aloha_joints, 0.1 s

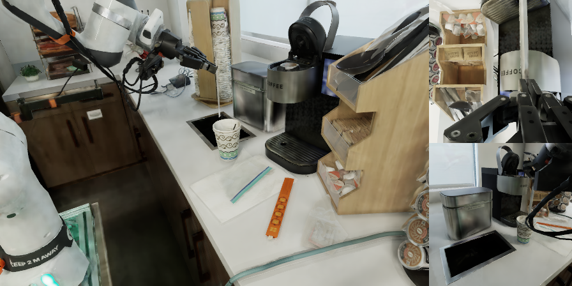R joints 7 -18 26 -138 -65 127 109, 518 160 302, 71 -50 -51, 58 82 0, 8. Camera 204 -545 500, 34 80 -50, 90 -43 -9
[0.130, -0.313, 0.458, -2.403, -1.142, 2.211, 1.900, 0.09]

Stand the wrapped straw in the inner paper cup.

[0.130, -0.311, 0.464, -2.417, -1.153, 2.213, 1.922, 0.08]
